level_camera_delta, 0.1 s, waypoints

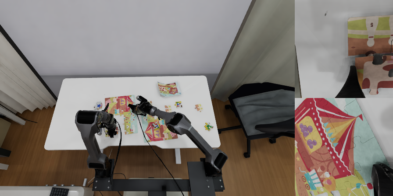R -121 1128 535, -38 87 31, 81 47 -35, 0. L -259 1121 385, 0 100 0, -11 0 99, 51. Camera 1144, -2 87 50, 100 2 0

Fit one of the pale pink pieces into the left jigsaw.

R502510496497500497500 L502504495500499500498
